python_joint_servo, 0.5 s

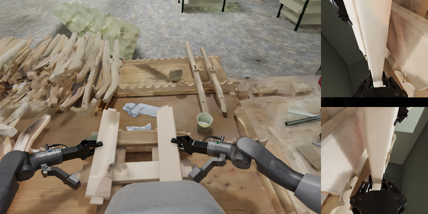R joints 66 59 -79 -99 -26 -20 4, 509 -56 129, 47 83 -28, 0 32 95, 21. L joints -23 63 19 -88 32 -55 -14, 505 237 127, 49 -82 -29, -1 32 -95, 21. Camera -45 20 790, 76 -3 -65, -4 -100 0
right.servo_j([1.155, 1.033, -1.375, -1.736, -0.447, -0.349, 0.074])
right.gripper.move(0.021)
left.servo_j([-0.400, 1.099, 0.332, -1.532, 0.563, -0.959, -0.251])
left.gripper.move(0.021)

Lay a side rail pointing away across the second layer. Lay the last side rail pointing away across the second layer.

right.servo_j([1.139, 1.026, -1.369, -1.727, -0.460, -0.344, 0.058])
right.gripper.move(0.000)
left.servo_j([-0.389, 1.082, 0.322, -1.518, 0.593, -0.964, -0.222])
left.gripper.move(0.000)
